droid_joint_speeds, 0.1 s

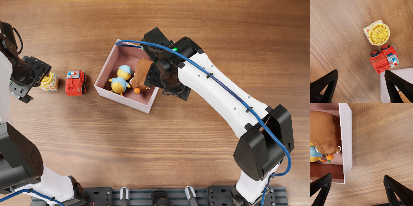R joints 37 110 96 -70 2 58, 318 -23 147, 10 3 -99, -36 -93 -7, 82. L joints 19 101 86 -70 0 -42, 325 361 154, 8 2 -100, 87 -48 6, 76. Camera 29 25 884, 31 -1 -95, -1 -100 1

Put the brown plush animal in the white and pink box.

[-0.03, -0.09, -0.11, -0.01, -0.05, -0.03, 0.14, 0.00, 0.01, 0.01, 0.00, 0.00, 0.00, 0.21]
